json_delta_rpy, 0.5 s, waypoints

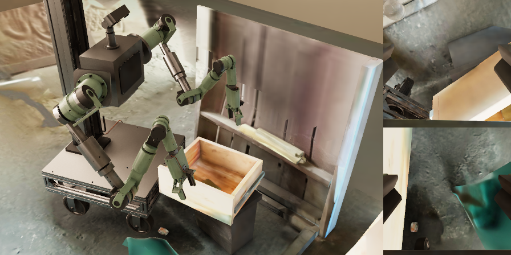R 436 -333 558, 33 -4 -94, -12 -99 0, 75. L 479 238 559, 13 -5 -99, 64 -76 12, 75. Camera 858 -1476 1714, -28 78 -56, 94 34 0

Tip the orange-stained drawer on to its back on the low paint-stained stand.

{"right": {"position": {"x": 0.1, "y": 76.5, "z": 0.7}, "rotation": {"roll": -0.6, "pitch": -5.2, "yaw": -3.9}}, "left": {"position": {"x": 42.5, "y": -109.9, "z": -6.9}, "rotation": {"roll": 3.1, "pitch": 4.0, "yaw": -33.7}}}
